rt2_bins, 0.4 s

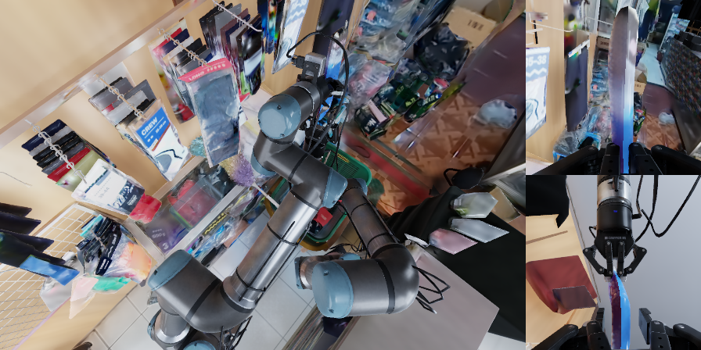R 462 -389 568, 29 -22 93, -84 -53 14, 45. L 492 -401 671, 39 -78 -49, -83 -53 18, 7. Camera 139 -9 1252, 31 -16 -94, -47 -88 0

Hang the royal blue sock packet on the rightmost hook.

0 128 128 128 128 128 128 124 128 128 128 128 128 128 254
